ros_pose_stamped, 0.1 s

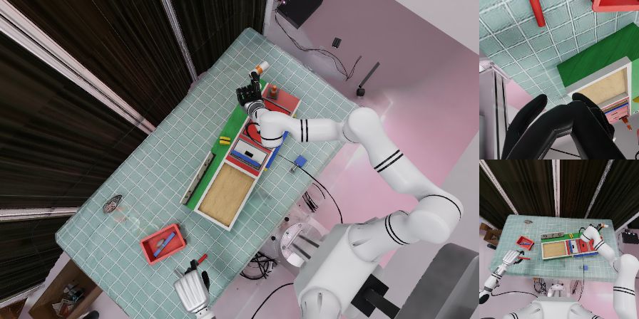R 594 -327 224, 44 -90 8, 13 -3 -99, 22, tips -22 92 120, -43 109 148, -31 77 82, -45 76 74, -65 69 67. L 322 277 164, 7 -60 -80, 92 -27 29, 29, tips 19 95 118, 46 117 144, 39 79 96, 49 70 65, 58 73 48. Camera 351 26 1123, 10 -11 -99, -77 -63 -1
right_pose: {position: {x: 0.5937, y: -0.3269, z: 0.2242}, orientation: {x: -0.119, y: 0.666, z: -0.708, w: 0.201}}
right_gripper: {position: 0.0219}
right_thumb: {thumb_x: -0.0219, thumb_y: 0.0922, thumb_z: 0.1200}
right_index: {index_x: -0.0425, index_y: 0.1093, index_z: 0.1484}
right_middle: {middle_x: -0.0306, middle_y: 0.0766, middle_z: 0.0822}
right_ring: {ring_x: -0.0446, ring_y: 0.0762, ring_z: 0.0738}
right_little: {little_x: -0.0646, little_y: 0.0695, little_z: 0.0672}
left_pose: {position: {x: 0.3220, y: 0.2769, z: 0.1642}, orientation: {x: 0.784, y: 0.534, z: -0.146, w: 0.282}}
left_gripper: {position: 0.0287}
left_thumb: {thumb_x: 0.0192, thumb_y: 0.0952, thumb_z: 0.1176}
left_index: {index_x: 0.0459, index_y: 0.1174, index_z: 0.1436}
left_middle: {middle_x: 0.0394, middle_y: 0.0795, middle_z: 0.0955}
left_ring: {ring_x: 0.0493, ring_y: 0.0695, ring_z: 0.0650}
left_little: {little_x: 0.0583, little_y: 0.0733, little_z: 0.0483}

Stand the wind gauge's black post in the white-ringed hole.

right_pose: {position: {x: 0.5929, y: -0.3262, z: 0.2084}, orientation: {x: -0.133, y: 0.666, z: -0.705, w: 0.204}}
right_gripper: {position: 0.0000}
right_thumb: {thumb_x: -0.0219, thumb_y: 0.0922, thumb_z: 0.1201}
right_index: {index_x: -0.0425, index_y: 0.1091, index_z: 0.1484}
right_little: {little_x: -0.0645, little_y: 0.0695, little_z: 0.0671}
left_pose: {position: {x: 0.3219, y: 0.2769, z: 0.1640}, orientation: {x: 0.784, y: 0.534, z: -0.145, w: 0.281}}
left_gripper: {position: 0.0344}
left_thumb: {thumb_x: 0.0191, thumb_y: 0.0954, thumb_z: 0.1173}
left_index: {index_x: 0.0459, index_y: 0.1172, index_z: 0.1436}
left_ring: {ring_x: 0.0491, ring_y: 0.0695, ring_z: 0.0648}
